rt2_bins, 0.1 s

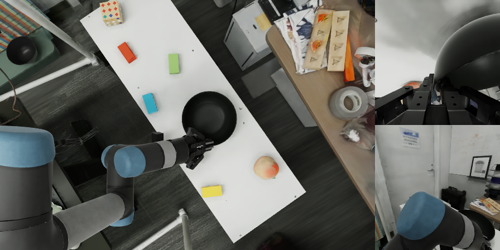R 649 -185 76, 72 -26 -65, 51 83 23, 8. Camera 607 -137 1026, 2 4 -100, 86 -50 0

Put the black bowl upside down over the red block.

0 128 128 129 128 128 128 254
